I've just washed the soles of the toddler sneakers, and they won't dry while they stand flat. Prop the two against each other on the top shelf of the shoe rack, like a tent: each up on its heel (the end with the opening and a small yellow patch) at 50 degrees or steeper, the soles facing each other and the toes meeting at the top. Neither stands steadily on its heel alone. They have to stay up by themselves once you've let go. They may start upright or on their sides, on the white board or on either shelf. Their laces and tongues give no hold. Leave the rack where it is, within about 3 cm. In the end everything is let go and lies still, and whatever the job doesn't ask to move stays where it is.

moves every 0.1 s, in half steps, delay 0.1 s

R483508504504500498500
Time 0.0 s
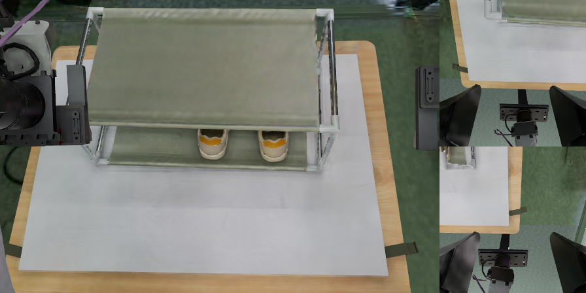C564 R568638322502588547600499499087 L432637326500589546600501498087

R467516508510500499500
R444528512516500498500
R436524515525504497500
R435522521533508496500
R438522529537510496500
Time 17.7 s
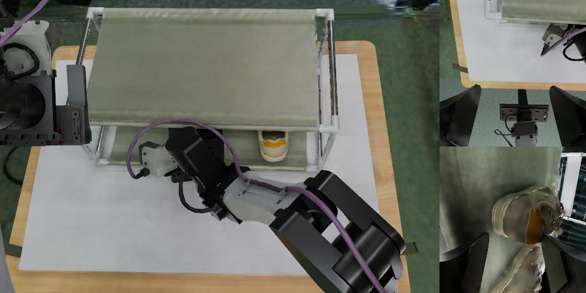C564 R475703357466556576506421561064 L432637326500589546600501498087

R508502499
R508502497
R508502499
R508502497
R508502499
R508502497
R508502497
R508502497
R508502499
R508502499
R508502499
R508502499
R508502499
R507502495
R507502491
R506502487498500498494
R504502482498498498494
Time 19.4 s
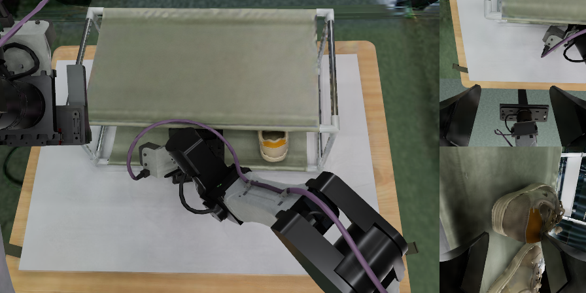C564 R476703356466556576505421561063 L432637326500589546600501498087

R502502480498498498491
R500504478496498498495
R499506474496496498493
R499508472496496498495
R500510468496494498495
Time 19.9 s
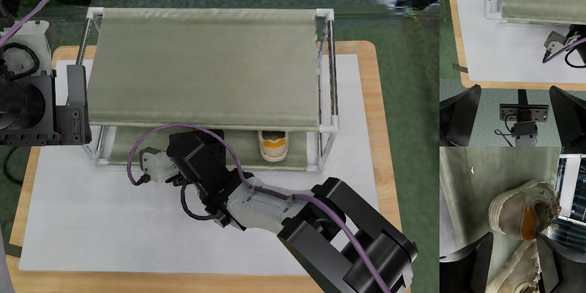C564 R476701353465556575504421561051 L432637326500589546600501498087

R497512470494494497500
R497512475494496497500
R496514477494496497500
R497514475494496497500
R498506482
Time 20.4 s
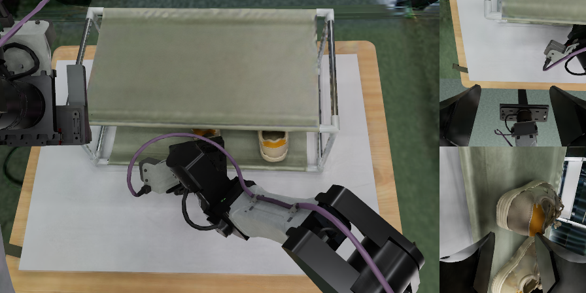C564 R477703348465559573500422563049 L432637326500589546600501498087

R496498485500496502500
R495494487
R493496491
R490494499
R492492503
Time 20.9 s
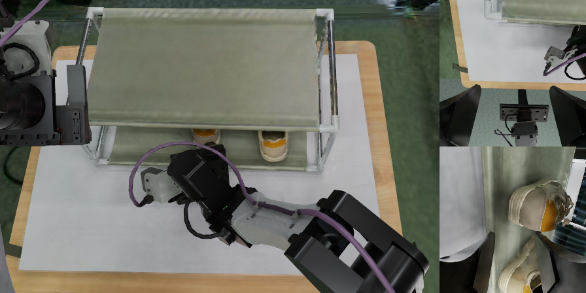C564 R477704345465560572498423564049 L432637326500589546600501498087

R494492503
R494492503
R492492503
R491494505
R491494505
R491494505
R491494505
R491494505
R491494505
R493494505
R493494505
R492494503
R493494505
R493494505
R493494505
R492494503
R491494505
R494494503
R494494503
R494494503
R494494503
R494494503
R492492503501508508505
R492488501501516512505
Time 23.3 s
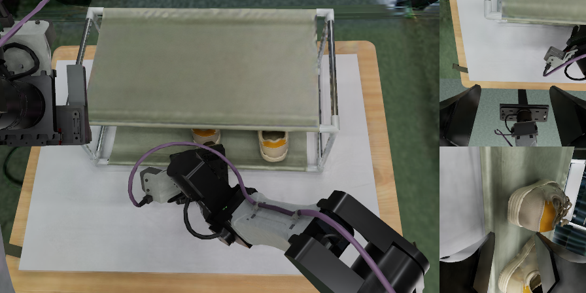C564 R477703345464559572500423563050 L432637326500589546600501498087

R493484505496514504507
R498478514491510493505
R507480525486506482505
R519496524483504472500
R528516521479502472500
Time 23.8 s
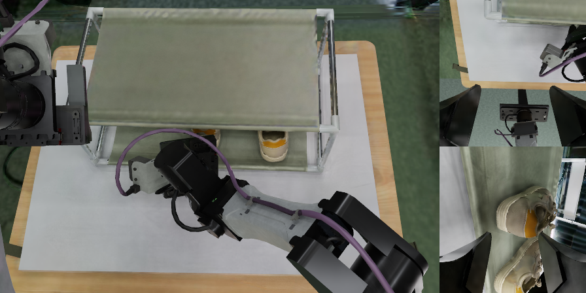C564 R472696348464559572505424565059 L432637326500589546600501498087

R534534524475502469500
R534554522473500473500
R530560519472498477500
R527552513478498481500
R521548510480498484500
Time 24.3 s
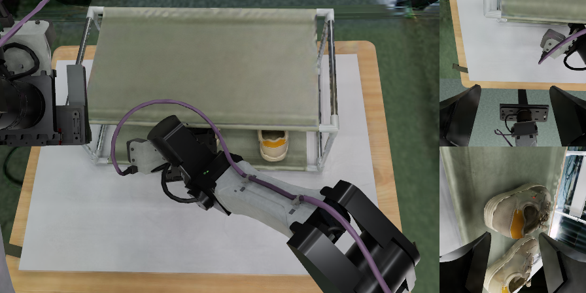C564 R474696353470567568502429571059 L432637326500589546600501498087

R515548506481496486500
R515550506481496486500
R519552508483496486495
R517552508485496486495
R517548506489496487500
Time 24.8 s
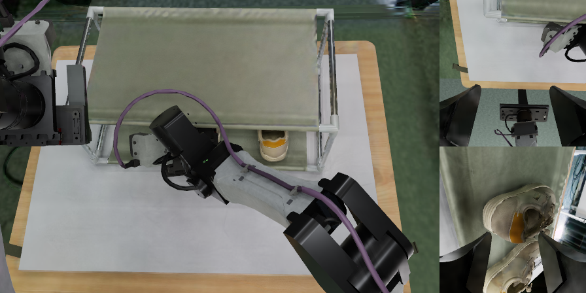C564 R474698355470570565501433574055 L432637326500589546600501498087

R516544504489496487500
R514538502491498487500
R514536502491498487500
R514536502491498489500
R514534502491498489500
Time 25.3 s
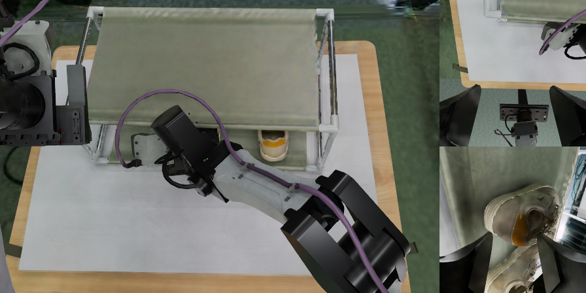C564 R474699355470571564501433574055 L432637326500589546600501498087

R514534502491498489500
R514534502491498489500
R514534502491498489500
R514534502491498489500
R514534502491498489500
R514534502491498489500
R514530502491498489500
R510520499495498491500
R504508498496498496500
hold
